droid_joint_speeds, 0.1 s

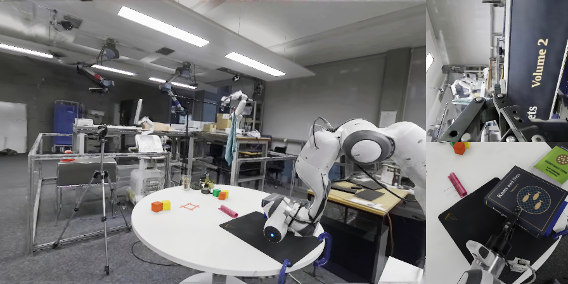R joints 40 47 -25 -117 -81 106 68, 582 -106 144, 33 -94 0, -2 0 -100, 49. Camera 68 939 549, 73 -67 -7, -67 -74 8

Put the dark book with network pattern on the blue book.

[-0.01, 0.01, 0.01, 0.00, 0.01, -0.01, -0.04, 0.68]
